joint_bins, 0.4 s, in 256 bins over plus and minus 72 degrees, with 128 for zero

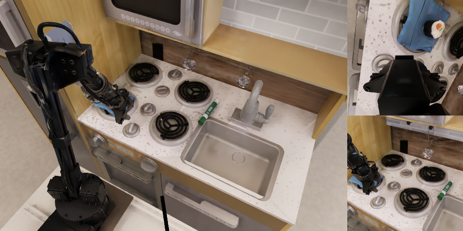R joints 23 15 44 -34 8 -52, 286 108 38, 40 9 -91, 87 28 41, 30. Camera -88 -266 644, 55 31 -78, 49 -87 -1

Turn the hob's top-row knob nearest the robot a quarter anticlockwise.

125 131 120 162 154 172 148
